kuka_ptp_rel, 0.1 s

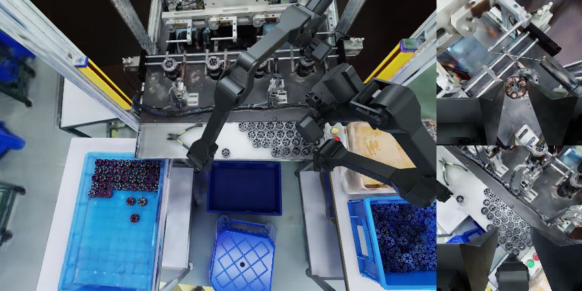R joints 46 43 68 -88 1 2, 95 -129 374, 34 33 -88, 69 -73 0, 44. L joints -44 127 122 -56 0 0, 394 -155 286, 35 -34 -87, -69 -72 0, 27. Camera -187 64 1022, 28 11 -95, 3 -99 -11

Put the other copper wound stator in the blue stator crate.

R: GRIP(43.8)
L: PTP_REL {A1 3.02, A2 -3.12, A3 -2.45, A4 -0.79, A5 0.15, A6 0.46}
L: GRIP(0.0)
